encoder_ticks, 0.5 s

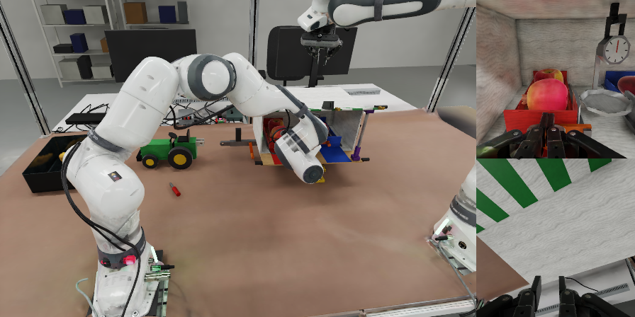R joints 30 1 17 -92 -30 99 -99, 505 -172 482, 43 -25 -87, 48 88 -1, 22. L joints -52 43 -19 -102 113 105 -142, 474 -60 152, 98 -5 -17, -4 -100 1, 0. Camera -546 287 723, 84 -11 -53, -13 -99 1
2390,2062,2237,1004,1706,3173,920,22,1456,2534,1832,882,3328,3241,433,0

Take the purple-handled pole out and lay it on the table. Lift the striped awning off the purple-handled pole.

2390,2062,2237,1004,1706,3173,920,22,1428,2469,1796,794,3279,3197,420,0
